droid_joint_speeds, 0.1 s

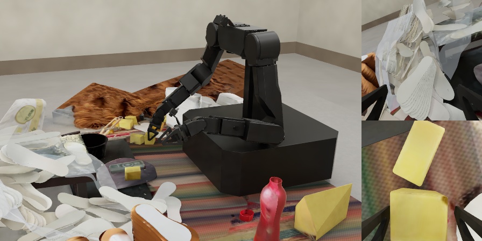R joints 2 42 25 -63 -62 -16 27, 296 -495 41, 36 -15 -92, -39 -92 0, 90. L joints -3 -11 -6 106 -6 -2 -31, 448 219 311, 94 -1 -33, -11 -95 -29, 99. Camera 909 1684 962, -32 -88 -34, -94 35 0

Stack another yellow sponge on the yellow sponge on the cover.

[0.00, 0.00, 0.00, 0.00, 0.00, 0.00, 0.00, 0.09, 0.00, 0.00, 0.00, 0.00, 0.00, 0.00, 0.00, 0.01]
